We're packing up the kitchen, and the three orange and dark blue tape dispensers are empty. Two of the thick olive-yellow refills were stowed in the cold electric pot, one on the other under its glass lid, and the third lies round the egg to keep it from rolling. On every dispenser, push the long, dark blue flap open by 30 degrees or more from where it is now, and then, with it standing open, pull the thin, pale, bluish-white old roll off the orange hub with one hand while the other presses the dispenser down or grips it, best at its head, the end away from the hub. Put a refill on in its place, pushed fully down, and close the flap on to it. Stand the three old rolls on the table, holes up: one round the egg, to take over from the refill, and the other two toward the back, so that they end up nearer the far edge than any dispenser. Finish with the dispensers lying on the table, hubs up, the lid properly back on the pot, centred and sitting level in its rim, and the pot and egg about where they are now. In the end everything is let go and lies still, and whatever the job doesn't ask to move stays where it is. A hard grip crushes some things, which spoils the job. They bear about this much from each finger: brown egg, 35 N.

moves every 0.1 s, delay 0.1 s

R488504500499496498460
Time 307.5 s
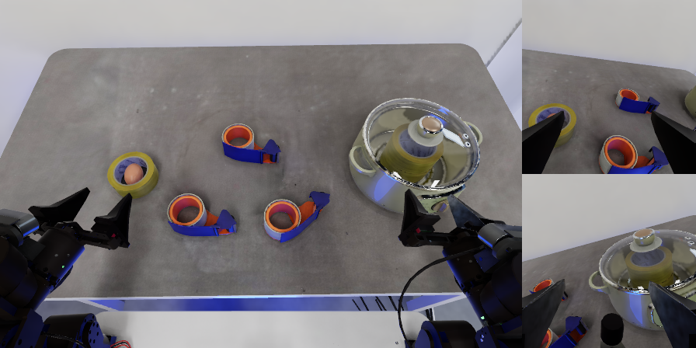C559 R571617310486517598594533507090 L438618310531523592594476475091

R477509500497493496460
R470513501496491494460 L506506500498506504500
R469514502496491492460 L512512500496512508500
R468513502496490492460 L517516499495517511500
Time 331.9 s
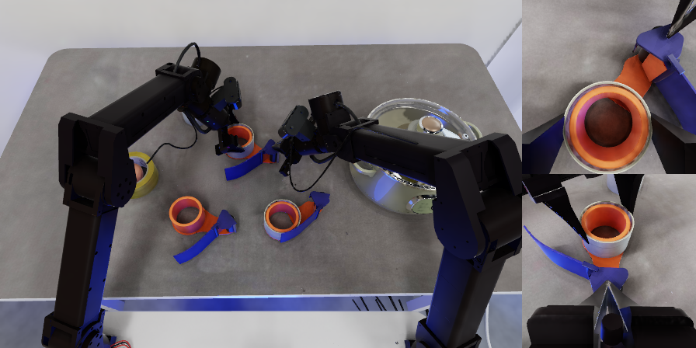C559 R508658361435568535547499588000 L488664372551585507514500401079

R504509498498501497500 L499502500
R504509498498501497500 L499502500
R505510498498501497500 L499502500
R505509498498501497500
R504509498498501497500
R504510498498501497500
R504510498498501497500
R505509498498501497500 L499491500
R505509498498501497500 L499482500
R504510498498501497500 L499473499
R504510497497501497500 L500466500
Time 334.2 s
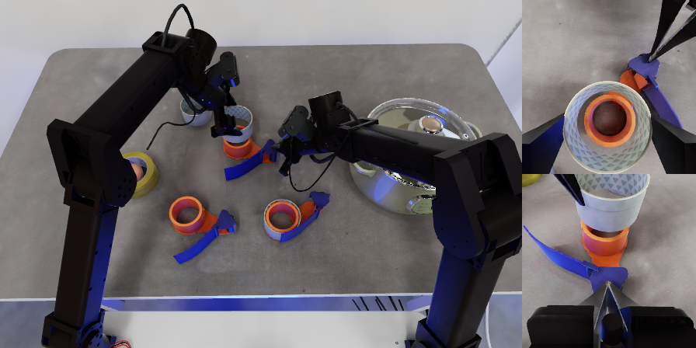C559 R508658362435568535547499589000 L488648373551586507514500401079

R505510497497501497500
R505510497497501497500 L501497501
R505509497498501497500
R505510497497501497500
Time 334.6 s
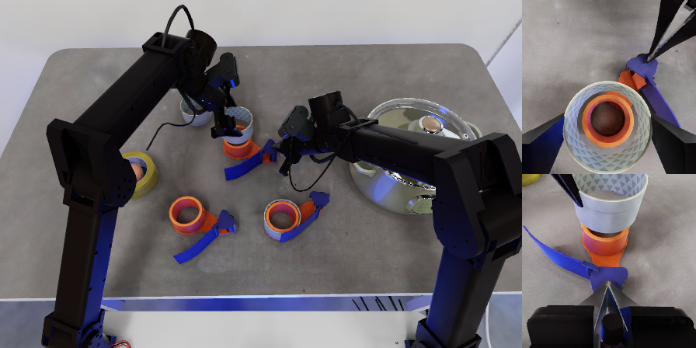C559 R508658362435568535547499589000 L488648373551586507514499401079

R505510497497501497500
R505510497497501497500
R505498498497501497500
R505487498497501497500
R508476498498502497500
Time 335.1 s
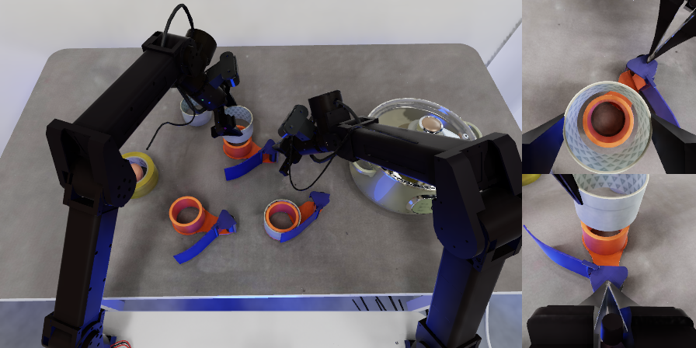C559 R509658361437570534547500588000 L488647373551586507514500401079

R508465500500503499500
R514462502500506501540
R522467500499510501540
R527472498497513500540 L489500505500493500490
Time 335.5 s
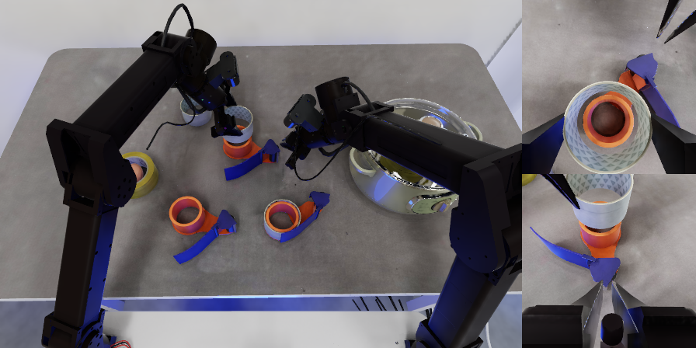C559 R515649360443574535553502585020 L488648373551586507514499401079

R528474497497514499539 L477498510500486500490
R528475496496513499526 L468495516501481500490
R528476496496513500512 L462492521503478501490
R528475496497514500500 L462493520502477501490
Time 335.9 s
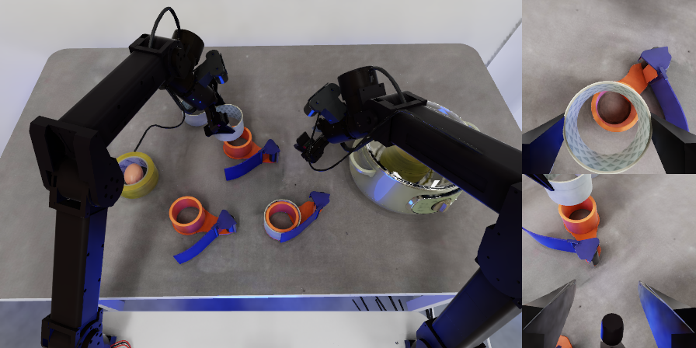C559 R527643358453579539568504573068 L480648376550585514531498405079

R528472497498514500500 L464494519502476501490
R528472498498514500500 L464494519502476501490
R528472498497514500500 L463494520502476501490
R528473497497514500500 L462495520501476501490
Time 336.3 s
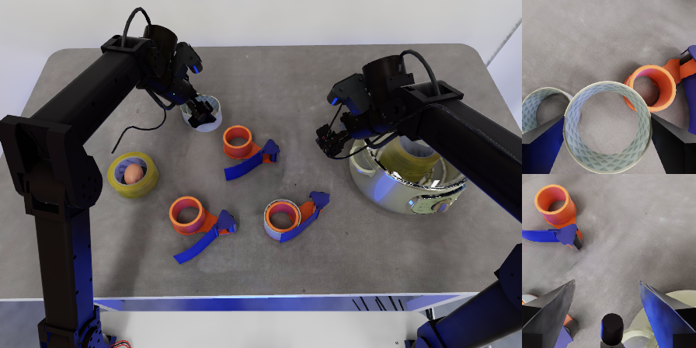C559 R539636355463583542581506559069 L467646382543586528557498418079

R528473497498514499500 L463497519501476501490
R528473497498514499500 L463500518501477501490
R528473497498514499500 L463503518502477501490
R529473496498515500500 L463506518502476501490
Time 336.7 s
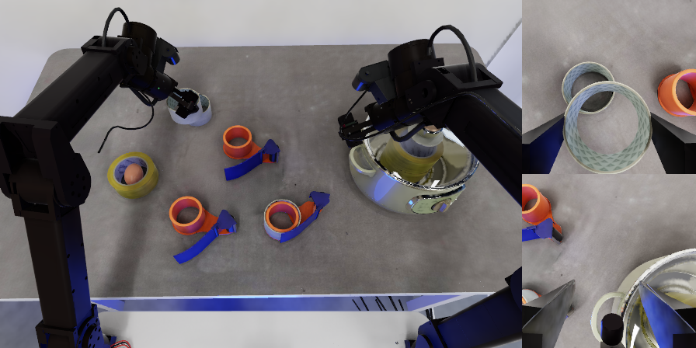C559 R552628353476587542591505540069 L452648389532586540580498440079

R529473496498514500500 L464508518502476501490
R530474496498514499500 L465510518502476501490
R530476496497514499500 L465515517501476502490
R530480495497514499500 L465519516501475502490
